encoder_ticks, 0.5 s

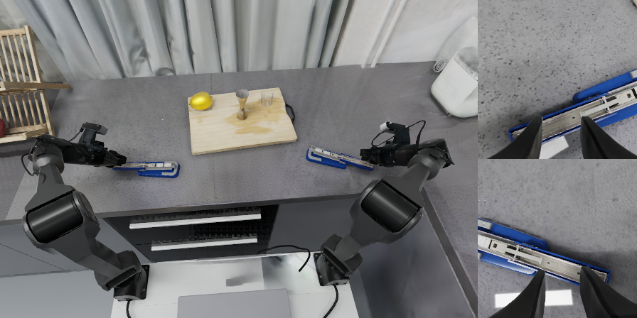R joints -53 84 -61 38 65 -59, 278 -449 73, 53 20 -82, -6 -96 -27, 29. L joints 30 88 -64 -40 66 70, 330 339 71, 41 -40 -82, -45 -87 20, 28. Camera -177 -13 781, 56 -3 -83, -7 -100 -1
1443,3005,1357,2483,2785,1373,29,2390,3049,1318,1590,2802,2841,28

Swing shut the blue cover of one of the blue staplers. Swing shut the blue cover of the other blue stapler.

1336,3070,1419,2610,2767,1423,32,2487,3097,1374,1453,2794,2798,33
